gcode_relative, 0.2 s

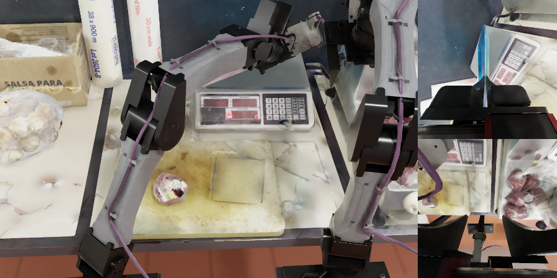R 275 -281 312, 47 -1 -88, -2 -100 0, 87. L 478 -137 240, 77 -38 -51, -63 -36 -69, 3. Camera -529 59 889, 74 -5 -67, -6 -100 0

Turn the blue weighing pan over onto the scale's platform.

T2 G91 G1 X9.0 Y-5.7 Z-13.9 A3.6 B-1.7 C-2.2 S0.0
